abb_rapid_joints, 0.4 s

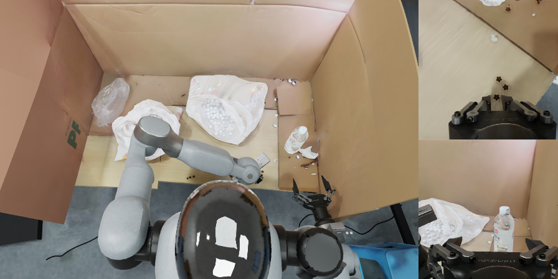R joints -149 68 60 135 33 15 -12, 256 -322 244, 95 15 -28, 15 -99 0, 102. L joints 2 -84 82 -94 -117 28 -53, 322 -172 14, 22 -27 -94, -78 -62 -1, 19. Camera -22 17 1274, 37 2 -93, 4 -100 0
T_ROB_R: MoveAbsJ [-149.3,68.1,59.7,134.9,32.8,14.8,-12.5], vmax, fine, tool0;
T_ROB_R: g_MoveTo 101.8;
T_ROB_L: MoveAbsJ [1.6,-84.0,81.8,-93.9,-116.6,28.3,-52.8], vmax, fine, tool0;
T_ROB_L: g_MoveTo 18.7;

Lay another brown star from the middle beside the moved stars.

T_ROB_L: MoveAbsJ [-1.9,-79.4,80.6,-101.8,-121.8,28.5,-56.6], vmax, fine, tool0;
T_ROB_L: g_MoveTo 19.8;
